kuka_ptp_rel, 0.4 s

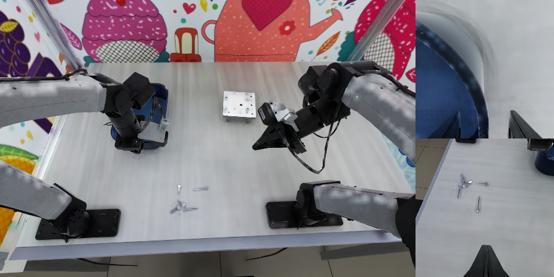R joints 5 65 50 -83 -52 -98, 125 -157 174, -15 78 -61, 99 17 -2, 0. L joints -33 87 51 -50 -2 60, 216 167 41, 7 0 -100, -100 5 -7, 38. Camera -123 -12 609, 53 -5 -85, -5 -100 3

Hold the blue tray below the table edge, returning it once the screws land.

L: PTP_REL {A1 0.11, A2 0.49, A3 -0.72, A4 1.21, A5 0.07, A6 0.04}
L: GRIP(0.0)
